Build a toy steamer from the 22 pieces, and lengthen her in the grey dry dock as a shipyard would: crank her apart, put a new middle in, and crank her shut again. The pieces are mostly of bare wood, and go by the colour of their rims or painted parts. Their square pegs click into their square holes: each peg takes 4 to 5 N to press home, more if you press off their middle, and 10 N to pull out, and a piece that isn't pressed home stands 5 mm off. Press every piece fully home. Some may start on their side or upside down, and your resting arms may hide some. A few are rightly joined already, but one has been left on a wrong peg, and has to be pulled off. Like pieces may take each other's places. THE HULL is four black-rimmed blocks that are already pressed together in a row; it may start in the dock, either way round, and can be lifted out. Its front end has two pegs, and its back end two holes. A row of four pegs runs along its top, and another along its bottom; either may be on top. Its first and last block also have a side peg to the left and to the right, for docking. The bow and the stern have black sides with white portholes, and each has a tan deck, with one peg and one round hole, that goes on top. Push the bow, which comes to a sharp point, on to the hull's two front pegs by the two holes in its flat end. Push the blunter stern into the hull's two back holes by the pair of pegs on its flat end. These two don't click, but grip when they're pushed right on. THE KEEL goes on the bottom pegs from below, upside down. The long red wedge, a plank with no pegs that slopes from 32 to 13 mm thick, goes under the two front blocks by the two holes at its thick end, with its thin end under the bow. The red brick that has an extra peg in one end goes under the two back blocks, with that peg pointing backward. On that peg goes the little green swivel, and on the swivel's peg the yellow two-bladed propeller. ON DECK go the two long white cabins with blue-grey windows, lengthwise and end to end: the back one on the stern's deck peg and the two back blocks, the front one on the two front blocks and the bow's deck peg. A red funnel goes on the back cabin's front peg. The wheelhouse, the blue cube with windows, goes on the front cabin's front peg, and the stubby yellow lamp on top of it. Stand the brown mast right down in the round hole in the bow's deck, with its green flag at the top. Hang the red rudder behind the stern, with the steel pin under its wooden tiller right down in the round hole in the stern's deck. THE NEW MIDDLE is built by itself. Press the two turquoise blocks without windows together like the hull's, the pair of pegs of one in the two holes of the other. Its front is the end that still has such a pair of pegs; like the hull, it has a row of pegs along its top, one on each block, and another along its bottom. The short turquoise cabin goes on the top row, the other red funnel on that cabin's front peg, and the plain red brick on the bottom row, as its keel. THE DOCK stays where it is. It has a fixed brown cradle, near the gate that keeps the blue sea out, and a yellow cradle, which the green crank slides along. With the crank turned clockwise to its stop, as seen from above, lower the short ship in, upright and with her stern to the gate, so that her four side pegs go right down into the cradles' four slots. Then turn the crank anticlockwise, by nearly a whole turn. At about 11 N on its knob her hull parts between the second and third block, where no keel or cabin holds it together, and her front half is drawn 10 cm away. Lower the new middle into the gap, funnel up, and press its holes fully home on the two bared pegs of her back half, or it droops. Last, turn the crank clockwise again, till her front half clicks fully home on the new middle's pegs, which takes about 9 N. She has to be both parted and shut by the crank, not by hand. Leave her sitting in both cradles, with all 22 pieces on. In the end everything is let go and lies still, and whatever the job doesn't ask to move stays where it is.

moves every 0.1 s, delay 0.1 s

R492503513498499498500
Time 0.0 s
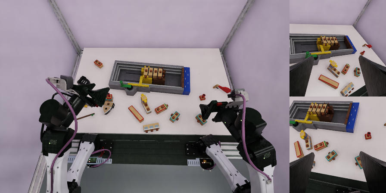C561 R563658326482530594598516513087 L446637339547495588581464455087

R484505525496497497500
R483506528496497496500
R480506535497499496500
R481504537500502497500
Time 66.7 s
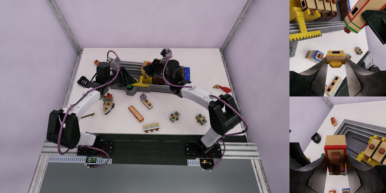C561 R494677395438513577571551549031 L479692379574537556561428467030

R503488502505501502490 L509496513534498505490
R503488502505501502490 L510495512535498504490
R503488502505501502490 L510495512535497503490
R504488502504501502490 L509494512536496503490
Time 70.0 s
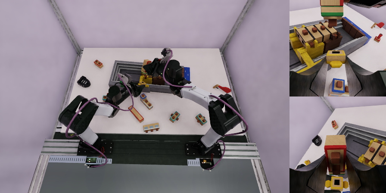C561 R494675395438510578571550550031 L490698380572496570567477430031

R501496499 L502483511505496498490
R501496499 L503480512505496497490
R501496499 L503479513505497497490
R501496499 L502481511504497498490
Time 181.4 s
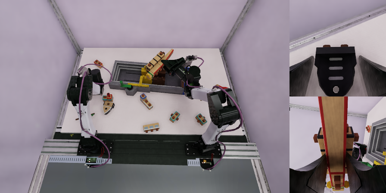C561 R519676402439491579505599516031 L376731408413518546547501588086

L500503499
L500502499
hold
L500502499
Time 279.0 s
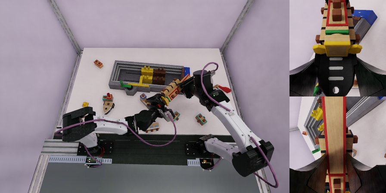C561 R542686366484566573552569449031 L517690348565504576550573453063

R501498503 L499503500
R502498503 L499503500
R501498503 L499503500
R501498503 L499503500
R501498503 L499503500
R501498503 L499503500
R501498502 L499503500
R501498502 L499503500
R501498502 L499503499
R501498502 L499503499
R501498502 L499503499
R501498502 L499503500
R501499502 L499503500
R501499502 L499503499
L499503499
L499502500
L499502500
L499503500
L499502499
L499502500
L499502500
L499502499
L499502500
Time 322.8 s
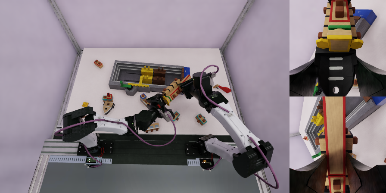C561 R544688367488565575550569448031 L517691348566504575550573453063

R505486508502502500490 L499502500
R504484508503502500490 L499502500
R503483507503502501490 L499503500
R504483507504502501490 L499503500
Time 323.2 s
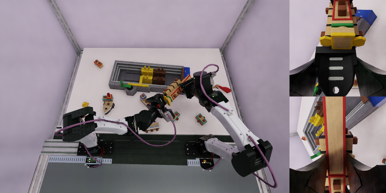C561 R544689367488566574551568448031 L517691348566504575550573453063

R504483507504502501490 L499503500
R503483507504503501490 L499503500
R503483507504503501490 L498503500
R503483507504503501490 L498503500
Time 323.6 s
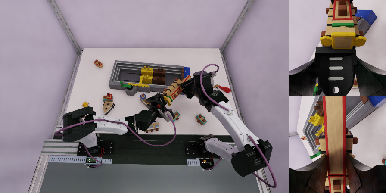C561 R545689367488566574551568448031 L517690348566504575550573453063

R503483507504503501490 L499503500
R503483507504503501490 L499503500
R503483507504503501490 L499503500
R503483507504503501490 L498503500
R503485507504503501490 L498504500
R502488506504503502490 L498506500499499503490
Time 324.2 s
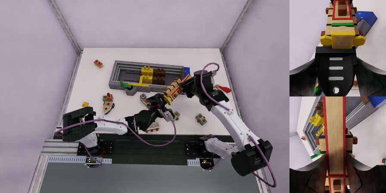C561 R545687368488566575552568448031 L517689348566502575551572453063

R502491505503502502490 L498507500499499504490
R502492505503502502490 L498508500499499504490
R502492505503502502490 L498508500499499504490
R501492504503502502490 L498508500499499504490
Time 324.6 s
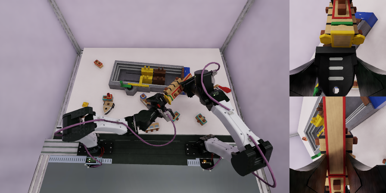C561 R545687368489566575552568448031 L517689348566502575551572453063

R500492504503502502490 L498508500499499504490
R500492504503502502490 L498508500499499504490
R500492504503502502490 L498508500499499504490
R500492504503502502490 L498508500499499504490
R500492504503502502490 L498508500499499504490
R500492504503501502490 L498507500499500503490
R498492503503500502490 L498506502
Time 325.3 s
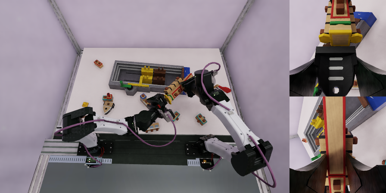C561 R546687369491565575551568447031 L518689347566502575551572453063

R496492502502499503490 L496507504499499503490
R495493502502499503490 L496508505499498503490
R495493502502499503490 L496508505499498503490
R495493502502499503490 L495508505499498503490
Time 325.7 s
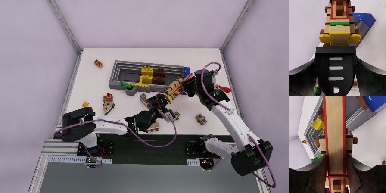C561 R547687369492565576551568447031 L518689347566502575551572453063

R495493501502499503490 L495509505499498503490
R495493501502498503490 L495509504499498503490
R495493501502498503490 L495509505499498503490
R495493501502499503490 L495509505499498503490
R495493501502498503490 L496509504499498503490
R495493501502498503490 L495509504499498503490
R495493501502499503490 L495509505499498503490
R495493501502498503490 L496509504499499503490
R495493501502498503490 L496509504499499503490
R495493501502498503490 L495509504499498503490
R495493501502498503490 L495509505499498503490
R495493501502498503490 L495509505499498503490
R495493501502498503490 L495509504499498503490
R495494501502498503490 L495509504499498503490
R496495500501499503490 L495509505499498503490
R497497500 L496509504499499503490
R498498499 L496509504499499503490
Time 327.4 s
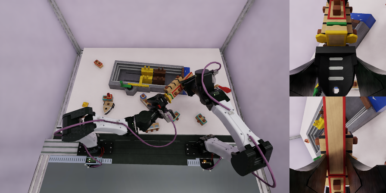C561 R546685369490564577550570449031 L518689347566502575551572453063

R498499499 L495509505499498503490
R498500499 L495509505499498503490
R498500499 L495509505499498503490
R498500499 L495509505499498503490
R498500499 L495509505499498503490
R499500499 L495509505499498503490
L495509504499498503490
L496509503499499503490
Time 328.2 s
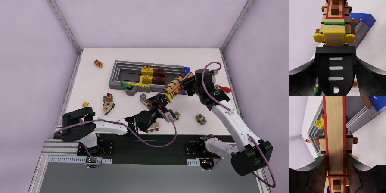C561 R546685369489563577549570449031 L518689347566502575550572453063

L497508502499499503490
L497507502
L497507502
L498506502
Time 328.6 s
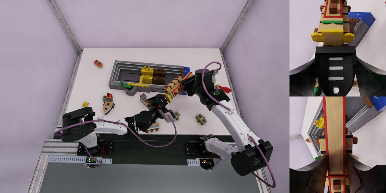C561 R545685369489563576549570449031 L518690347566504575550573452063

L498506502
L498505502
L498505502
L498505502
L498505502
L498505502
L498505502
L498505502
L498504502
L498504502
L498504502
L498504502
L498504501
L499504501
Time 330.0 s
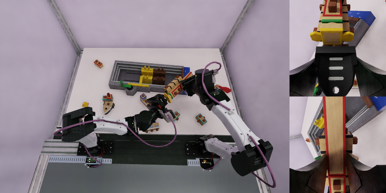C561 R545685369489563576549570449031 L518690348566504575549573453063

L499504500
L499504500
L499504500
L499504500
L499504500
L499504500
L499504500
L499504500
L499504500
L499504500
L499503500
L499503500
L492507501497500500490
L484512503493500500490
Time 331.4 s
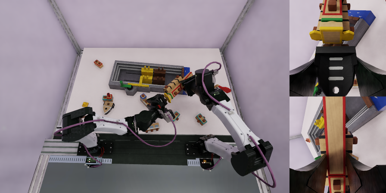C561 R545685369489563576549570449031 L517691348566505575549573452063

L478514503490500500490
L478509502490500499490
L483503500491501497490
L490502498493502497490
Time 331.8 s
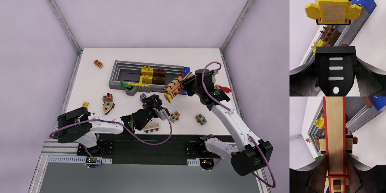C561 R545685369489563576549570449031 L510695350564512576550569447063

L491505498494502499490
L492505498494502499490
L494502498496502499490
L497499498497501499490
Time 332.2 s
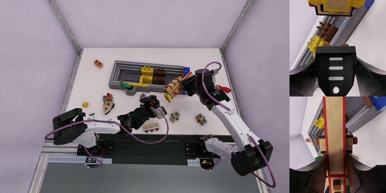C561 R545685369489563576549570449031 L507698350564516575550565443063

L499497497
L500496497
L501494497
R498502501496499499490 L501493498
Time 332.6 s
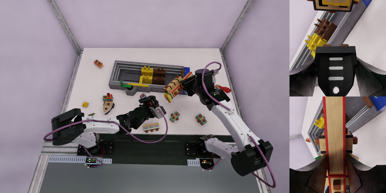C561 R545685369489563577549570449031 L507699350564518575549565442063

R496503503493499498490 L501492498
R495504504489498497490 L502492498501502497490
R494508505486498497490 L501492498501502498490
R495512502486497497490 L501492498501501498490
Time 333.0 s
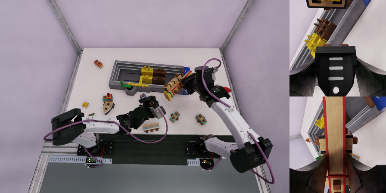C561 R544683372489567574550568446031 L507699350564519574549565441063

R496514498488498497490 L501491498
R498513495491498498490 L501491498
R499511495493498498490 L501491498
R498509496495498498490 L501491499
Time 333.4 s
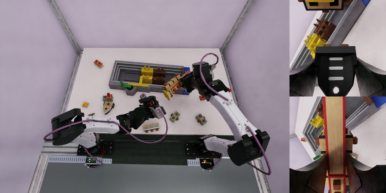C561 R544684372489572569552563442031 L507699350565519574549565441063

R498508498496499499490 L500491499
R499508499496499499490 L501491498
R499508499496499499490 L501491498
R499508499496499499490 L501491499
R499508499496499498490 L501491499
R499508499496499498490 L501491499
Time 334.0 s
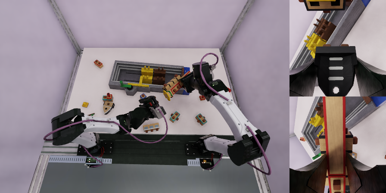C561 R544684371489573568552562442031 L507699350565519574549565441063

R499508499497499499490 L501491498
R499506498 L501491498
R499505498 L501492499
R499506499 L500493499
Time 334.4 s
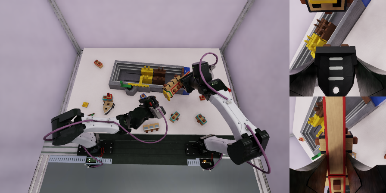C561 R544685372489573567552562441031 L507699350565518574549565441063

R499505499 L500493499
R499505499 L501493499
R499505499 L501493499
R499505499 L501493499
R499506499 L501493499
R499505499 L501493499
R499505499 L501494499
R499505499 L501495499
R500505499 L501495499
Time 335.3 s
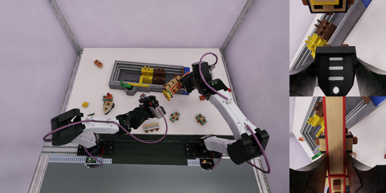C561 R543685372489574567552562441031 L507698350565518574549564442063

R500504499 L501495499
R500505499 L501495499
R500505499 L501495499
R500504499 L501495499
R500504499 L501495499
R500504499 L500496500
R500504499 L500497500
R500505499
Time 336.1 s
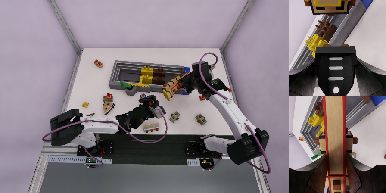C561 R543685372489574567552562441031 L507697350565517574550564442063

R500504499
R500504499
R500503498
R500503498
R500503499 L505497501
R500503499 L509494502
R500503499 L514490503
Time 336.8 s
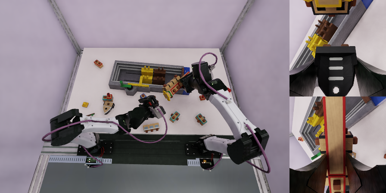C561 R543685372489574567552561441031 L507697350565517574550564442063

R500503499 L519487504
R500503499 L521489505
R500503499 L521494504
R500503499 L517498503
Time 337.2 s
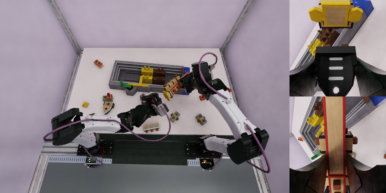C561 R543685372489574566552561441031 L512692351565515574551563442063

R500502499 L513499501
R500502499 L508501501
R500502499 L506503501
R500502499 L505504501
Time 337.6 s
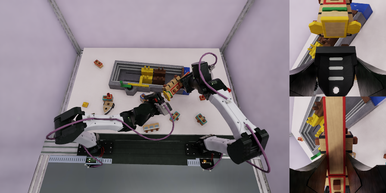C561 R543686371489574566552561440031 L514691351565516574550564442063

R500502499 L505503501
R500502499 L505502501
R500502499 L505502501
L505501501
L505501501
R500502499 L505501501
R500502499 L505501501
L505501501
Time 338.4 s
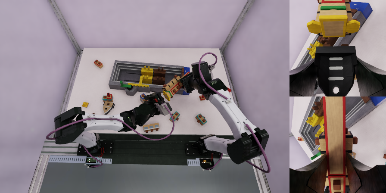C561 R543686371489574566552561440031 L514692351565517574550564442063

L505501501
L503501500
hold
hold
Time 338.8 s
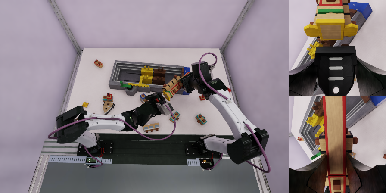C561 R543686371489574566552561440031 L515692352565517574550564442063

hold
hold
hold
hold
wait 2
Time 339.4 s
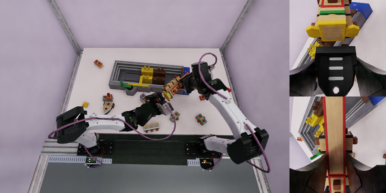C561 R544686371489575566553560440031 L515692352565517574550564442063

hold
R498501497501502499490
R496503495502504498490
R495503493504507497490
R495500493506509497490
R499493498507510499490
R504490503507509500490
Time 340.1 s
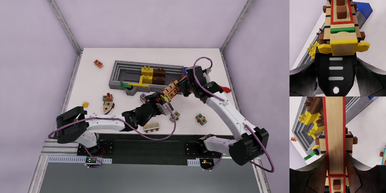C561 R541690367495575566555557439031 L515692352564517575550565442063

R503490505506506501490
R503491505505505502490
R503490505505505502490
R502489506505504502490
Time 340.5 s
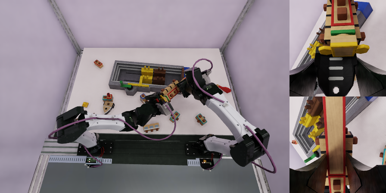C561 R541690367496575566554557438031 L515692352564517575550565442063

R502489506505504502490
R502489506505504501490
R502489506505504501490
R502489506505504501490
R502489506505504502490
R502489505505504502490
R501490505505503502490
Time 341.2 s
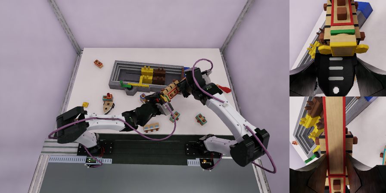C561 R541690367497575566553558438031 L515692352564517575550565442063

R501490505505503501490
R501490505505503501490
R501491505504502501490
R501491505504502502490
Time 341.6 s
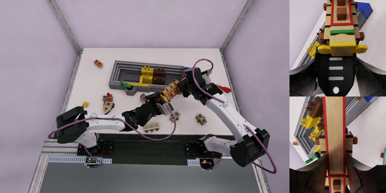C561 R542690367497574567553558438031 L515692352564517575550564442063

R501491505504502502490
R500491505504502502490
R500491504504502502490
R500491504504502502490
R501491505504502502490
R501491505504502502490
R501491505504502502490
R500491504504502502490
R500491504504502502490
R500492504504502501490
R501493504503502501490
R501493504503502501490
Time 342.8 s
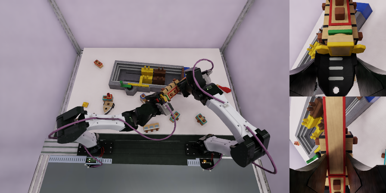C561 R542689368497574568552559438031 L515692352565517574550564442063

R501493504503502501490
R501493504503502501490
R501493504503502501490
R501493504503502501490
R501494504503502501490
R501494503503502501490
R501495503
R500495502
R500497501
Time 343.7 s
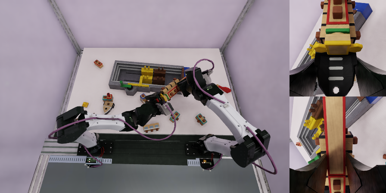C561 R542688368497573569551560439031 L515692352565517574550564442063

R500497501
R500497501
R500497501
R500497501
R500497501
R500497501
R499497501
R499498501
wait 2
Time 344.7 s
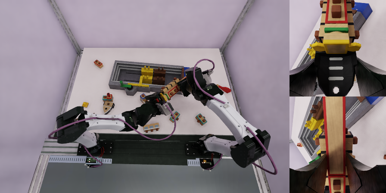C561 R542688369498572570550561439031 L515692352565517574550564442063

hold
R498500501
R498500501
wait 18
R497499499500499500490
R494499497500497500490
R493499497500497500490
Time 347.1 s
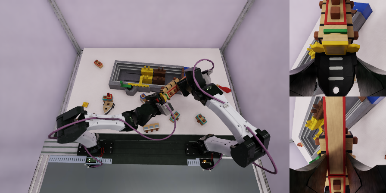C561 R541688369497572570551561439031 L515692352565517574550564442063

R493499497
R494499497500498500490
R494499497
R496499498
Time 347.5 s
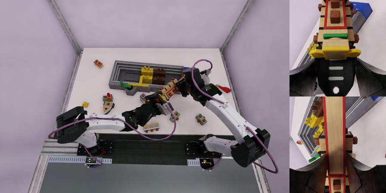C561 R539688368496571570552561440031 L515692352564517575550565442063

R497500498
R496500498499497501490
R495500497499497501490
R495500497499497501490
R495500497499497501490
R495500497499497501490
R495500497499497501490
R495500497499497501490
R495500497500497501490
R496500497
R496500498
R496500497
R497500497
R497500497
R497500497
R497500497
R497500497
R497500498
R497501497
R498500498
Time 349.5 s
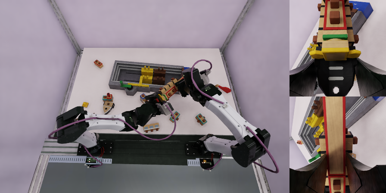C561 R539687368496571570552561441031 L515692352564517575550565442063

R498501497
R485506487494492505490 L507488499501503494490
R472512477489486509490 L515476498502505490490
R462515466485480512490 L520465496504508485490
R451518456481474514490 L526454494505510481490
R455518457482476513490 L527452494505510480490
R455518456482476513490 L529448493506511479490
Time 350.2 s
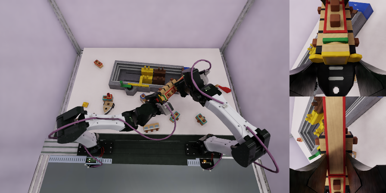C561 R537688367494572570553562441031 L515692352564516575551564443063

R455518456482476513490 L529448494506511479490
R456518456482476513490 L528448494506511479490
R456518456482476513490 L529448493506511479490
R455518456482476513490 L529448493506511479490
R469514470487483509490 L520465496504508485490
R483510484492491505490 L512482498502504492490
R494505493497498502490 L504494499500502497490
R506499501502505498490 L497506500499499503490
R503500500501503499490 L498504500500499502490
R501502498500502500490 L500501500500500501490
R501502498
R501502498
